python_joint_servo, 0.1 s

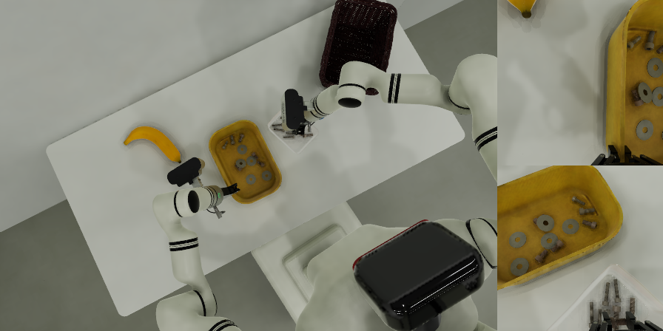R joints 64 90 -149 -64 83 52 -16, 396 -110 56, 13 24 -96, 87 -50 -1, 23. L joints -36 -104 103 67 -56 -86 -20, 318 158 49, -7 -29 -95, -8 -95 29, 9. Camera 273 122 1007, 9 -5 -99, -53 -85 0
right.servo_j([1.114, 1.564, -2.597, -1.115, 1.444, 0.902, -0.287])
right.gripper.move(0.023)
left.servo_j([-0.622, -1.810, 1.799, 1.167, -0.978, -1.498, -0.341])
left.gripper.move(0.009)

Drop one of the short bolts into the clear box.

right.servo_j([1.096, 1.593, -2.587, -1.086, 1.424, 0.896, -0.303])
right.gripper.move(0.036)
left.gripper.move(0.005)
